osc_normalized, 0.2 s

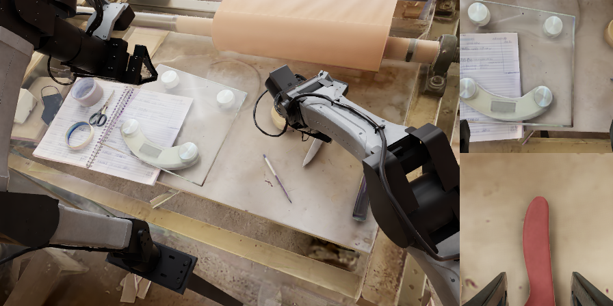R 426 30 29, 51 -15 -85, -26 -96 1, 46. L 280 365 306, 46 0 -89, 0 -100 1, 98. Camera -34 -70 695, 41 38 -83, 36 -90 -23

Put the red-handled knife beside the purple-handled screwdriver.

[0.011, -0.003, -0.024, 0.000, 0.000, 0.000, 0.08, 0.000, 0.000, 0.000, 0.000, 0.000, 0.000, -1.00]
